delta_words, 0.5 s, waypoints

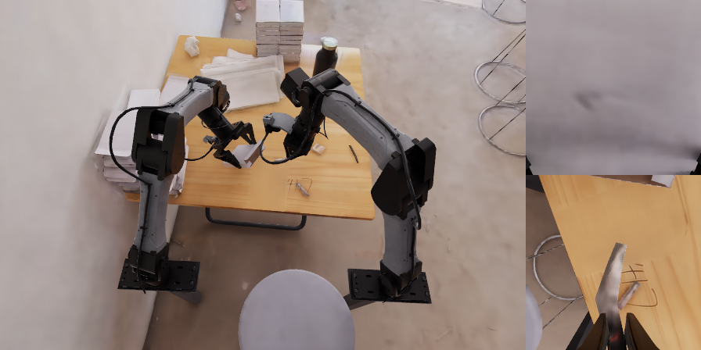R 80 693 445, -24 97 -8, 36 17 92, 13. L -50 778 497, 61 69 -40, 54 2 84, 87. Camera 867, 0 88 48, 100 0 0

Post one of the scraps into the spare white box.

R left 22 up 16 away 6 cw 1 tipleft 1 close 4 L tipaway 0 close 3
